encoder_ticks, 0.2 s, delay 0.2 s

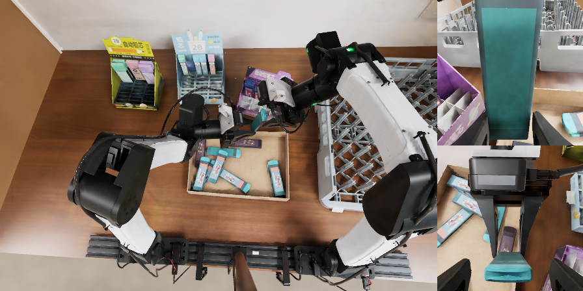R joints 12 107 96 -71 -46 -86, 345 -54 213, -5 73 -68, 98 16 10, 60. L joints -20 108 46 36 59 27, 347 -20 128, 17 -96 -22, -98 -16 -8, 30. Camera 40 10 750, 37 9 -93, 5 -100 -7
2182,3271,3143,1243,1527,1065,60,1822,3275,2568,2462,2715,2358,30

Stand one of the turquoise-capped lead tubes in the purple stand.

2182,3271,3146,1243,1527,1065,22,1822,3275,2568,2462,2715,2358,19
